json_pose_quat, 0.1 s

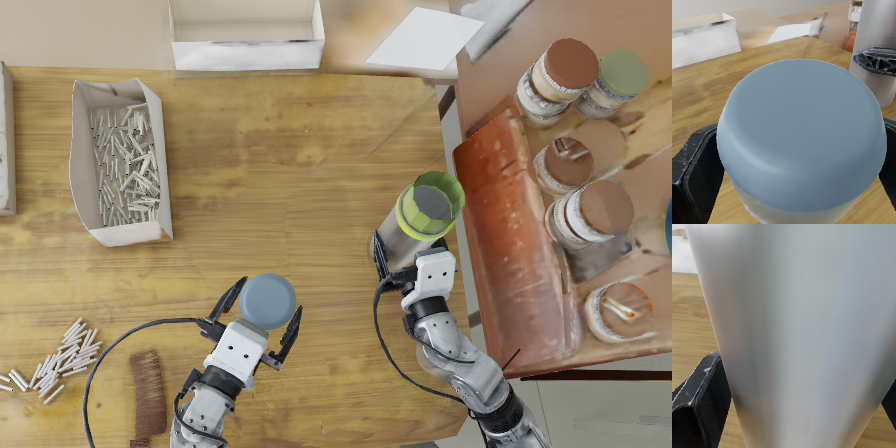R 387 -34 74, 97 17 -15, 17 -98 1, 70. L 290 155 102, 86 -49 -14, -50 -86 -5, 72. Camera 130 191 876, 31 -15 -94, -5 -99 14
{"right": {"position": [0.387, -0.034, 0.074], "rotation": [0.053, -0.754, -0.070, -0.651], "gripper": 0.070}, "left": {"position": [0.290, 0.155, 0.102], "rotation": [0.154, 0.725, -0.210, 0.638], "gripper": 0.072}}

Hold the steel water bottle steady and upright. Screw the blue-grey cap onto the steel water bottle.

{"right": {"position": [0.387, -0.035, 0.074], "gripper": 0.029}, "left": {"position": [0.303, 0.149, 0.129], "rotation": [0.146, 0.721, -0.201, 0.647], "gripper": 0.031}}
